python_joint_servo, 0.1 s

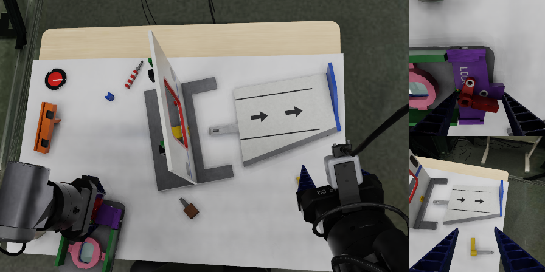R joints 46 -40 -10 -138 -49 35 -103, 244 -320 200, 72 19 -67, 25 -97 0, 60. L joints -51 50 -98 -116 -144 -60 91, 158 153 27, -1 1 -100, 99 -14 -1, 71. Camera 155 -203 856, 21 13 -97, 3 -99 -13
right.servo_j([0.803, -0.695, -0.183, -2.407, -0.849, 0.605, -1.789])
right.gripper.move(0.060)
left.servo_j([-0.887, 0.872, -1.712, -2.017, -2.509, -1.051, 1.596])
left.gripper.move(0.071)

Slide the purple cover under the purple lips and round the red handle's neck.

left.servo_j([-0.908, 0.867, -1.703, -1.990, -2.468, -1.038, 1.622])
left.gripper.move(0.030)
